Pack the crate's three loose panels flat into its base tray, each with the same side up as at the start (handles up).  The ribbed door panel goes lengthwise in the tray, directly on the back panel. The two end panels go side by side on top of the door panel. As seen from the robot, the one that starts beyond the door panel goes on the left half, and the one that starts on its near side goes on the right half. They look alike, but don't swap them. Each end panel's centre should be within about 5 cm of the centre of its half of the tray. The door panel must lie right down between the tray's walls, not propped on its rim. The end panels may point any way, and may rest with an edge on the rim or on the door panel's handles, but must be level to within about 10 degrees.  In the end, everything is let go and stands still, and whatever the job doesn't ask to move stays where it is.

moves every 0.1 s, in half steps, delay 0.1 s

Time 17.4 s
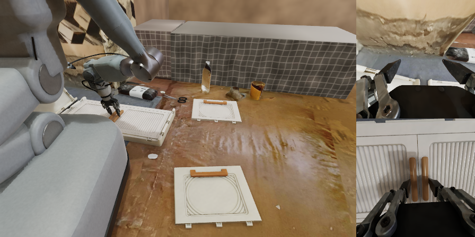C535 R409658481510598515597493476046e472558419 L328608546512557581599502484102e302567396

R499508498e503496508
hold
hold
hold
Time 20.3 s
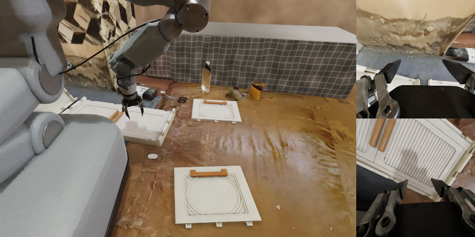C535 R449640449504599513593492535064e513511409 L328608546512557581599502484102e302567396

R555502448496478500500
R555502448496478500500
R559502446495478498500
R560502448495478498500
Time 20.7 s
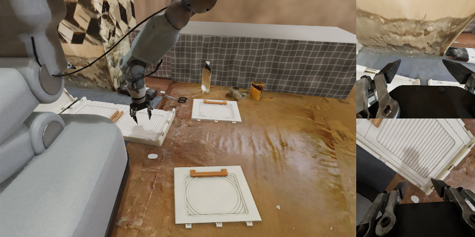C535 R460639440502599512586492551064e516499406 L328608546512557581599502484102e302567396

R560502448495478498500
R560504448497478497500
R559504446497478499500
R561502446495478498500
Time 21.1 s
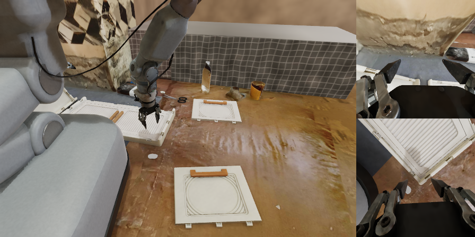C535 R471640431500599511576493565064e517489404 L328608546512557581599502484102e302567396

R563502447495478498500
R560502450496478500500
R563502447495478498500
R562502447497478497500
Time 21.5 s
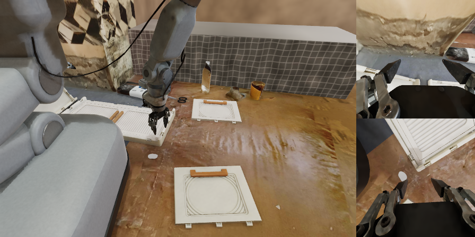C535 R483640422499600508564494577064e517481403 L328608546512557581599502484102e302567396

R561502446497478497500
R563502445495478498500
R563502447495478498500
R564502449497478497500
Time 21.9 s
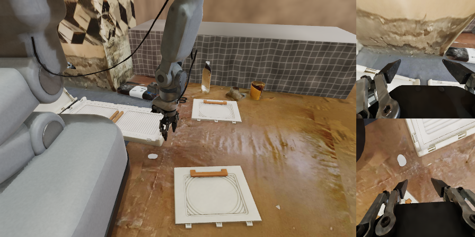C535 R494640412499600507550495586064e517476403 L328608546512557581599502484102e302567396

R563502447497478497500
R563500447495478498500
R563500447495478498500
R563500447495478498500
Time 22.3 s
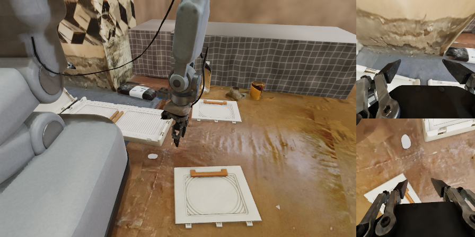C535 R506640403499600505535496594064e517474403 L328608546512557581599502484102e302567396

R563500447495478498500
R564500449497478497500
R564500449497478497500
R563500447497478497500
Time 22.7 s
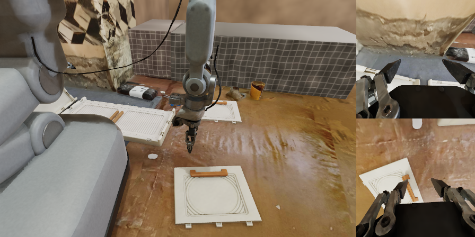C535 R518640394499600503519498598064e517474403 L328608546512557581599502484102e302567396

R539500467497486499500
R533500469497488499500
R534502470497486499500
R540502464497486497500
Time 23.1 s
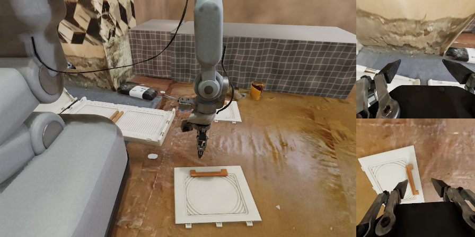C535 R526640388500600501508499600064e517475404 L328608546512557581599502484102e302567396

R522500479497492499500
R516500481498494501500
R517500483498492501500
R522500479497492499500
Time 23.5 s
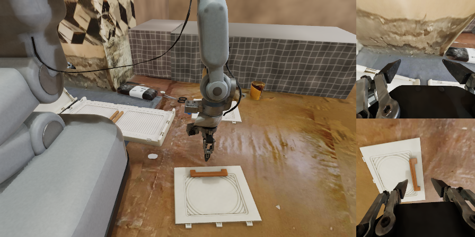C535 R530639385500600500502500600064e517476404 L328608546512557581599502484102e302567396

R515502484
R512502485500496500500
R512500485500494500500
R511500483497494499500
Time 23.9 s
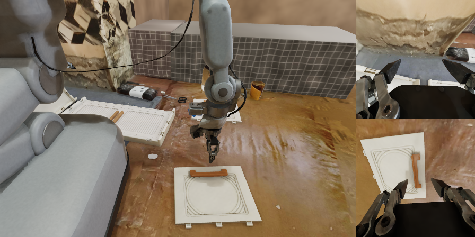C535 R533639383500600501499499600064e517477404 L328608546512557581599502484102e302567396

R512500485
R507502489
R503500490
R498500494
